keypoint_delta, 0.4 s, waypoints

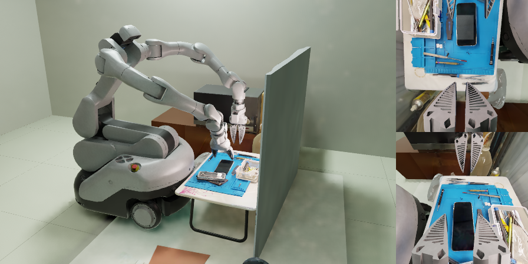R 144 798 1786, 19 82 55, 94 1 -33, 89. L 238 782 1979, 1 100 0, -94 1 34, 28. Camera 867, 0 34 94, 100 0 0

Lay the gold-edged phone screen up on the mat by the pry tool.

R503469500497500503505500498 L500500500496500502504500499
